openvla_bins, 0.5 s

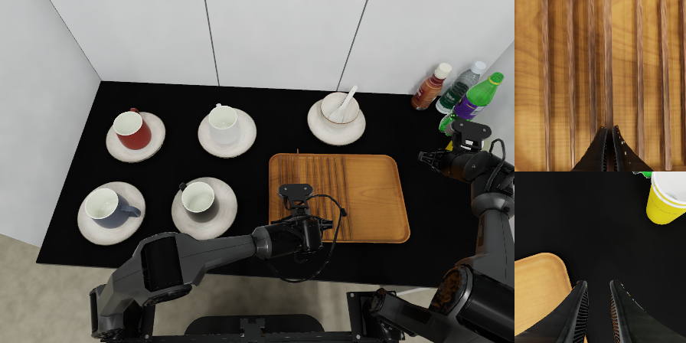R 449 -26 767, 17 -13 98, 96 27 -13, 16. L 113 132 813, 11 9 99, 99 -3 -11, 5. Camera 832, 0 -44 -90

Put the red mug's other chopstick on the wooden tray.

128 128 128 128 128 128 41 132 137 138 128 128 128 0
